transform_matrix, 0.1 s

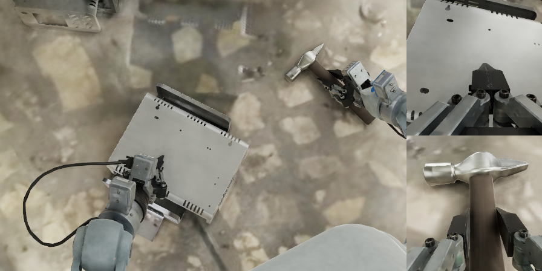R 415 -417 16, 71 23 -66, 31 -95 0, 28. L 384 21 150, 46 -56 -69, -69 -72 12, 0. Camera 115 61 1434, 21 -10 -97, -45 -89 0
right matrix: 0.631 0.306 0.713 0.415 0.202 -0.952 0.230 -0.417 0.749 -0.001 -0.663 0.016; gripper: 0.028
left matrix: 0.563 -0.686 0.461 0.384 -0.417 -0.718 -0.558 0.021 0.714 0.121 -0.690 0.150; gripper: 0.000

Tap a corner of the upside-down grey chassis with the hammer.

right matrix: 0.669 0.258 0.696 0.414 0.171 -0.966 0.194 -0.414 0.723 -0.010 -0.691 0.027; gripper: 0.000
left matrix: 0.563 -0.686 0.461 0.383 -0.417 -0.718 -0.558 0.021 0.714 0.122 -0.690 0.150
